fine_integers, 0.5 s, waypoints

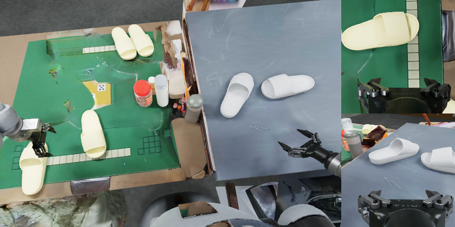R 303 -464 187, 75 31 -58, 39 -92 1, 102. L 423 530 114, -1 -11 -99, -100 5 0, 102. Camera 105 54 1026, 40 -6 -92, -14 -99 0
30274,-46364,18742,-25981,-5259,-13342,10180,42291,52986,11440,21091,-22172,1147,10180

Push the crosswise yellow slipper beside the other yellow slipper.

30274,-46364,18742,-25981,-5259,-13342,10180,46855,50393,11061,22041,-21926,547,10180
